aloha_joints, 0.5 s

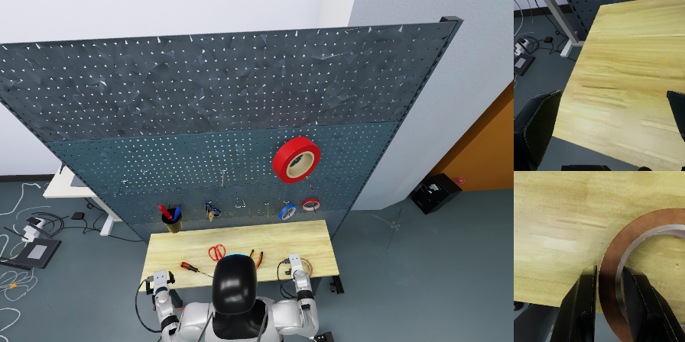R joints -11 -24 0 8 12 46 17, 240 -221 19, 49 10 -87, 19 -98 0, 19. L joints 5 25 28 11 -10 8 -6, 205 405 88, 75 46 -48, 34 -89 -32, 82. Camera -91 -58 1198, 63 0 -77, -1 -100 -1
[0.084, 0.444, 0.492, 0.193, -0.171, 0.138, -0.111, 1.00, -0.188, -0.415, 0.004, 0.140, 0.215, 0.808, 0.290, 0.23]

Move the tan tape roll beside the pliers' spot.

[0.084, 0.444, 0.492, 0.193, -0.171, 0.138, -0.111, 1.00, -0.211, -0.406, 0.008, 0.220, 0.203, 0.719, 0.303, 0.00]
